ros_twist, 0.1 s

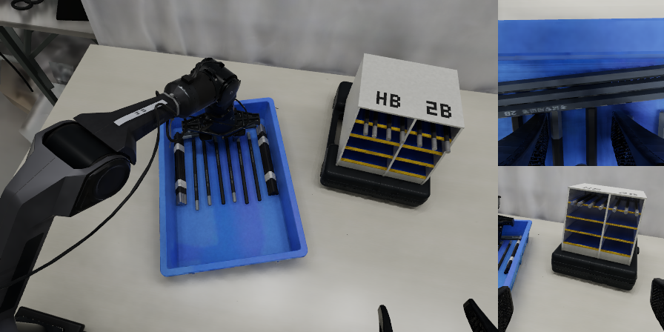R 175 -251 199, 94 26 -21, 29 -95 12, 100. L 489 123 16, 14 7 -99, 38 -93 -1, 46. Camera 82 -42 654, 47 12 -87, 24 -97 0

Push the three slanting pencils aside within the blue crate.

right_twist: {linear: {x: 0.000, y: 0.000, z: 0.000}, angular: {x: 0.00, y: 0.00, z: 0.00}}
right_gripper: {position: 0.100}
left_twist: {linear: {x: -0.002, y: 0.003, z: 0.001}, angular: {x: 0.00, y: 0.00, z: 0.00}}
left_gripper: {position: 0.047}
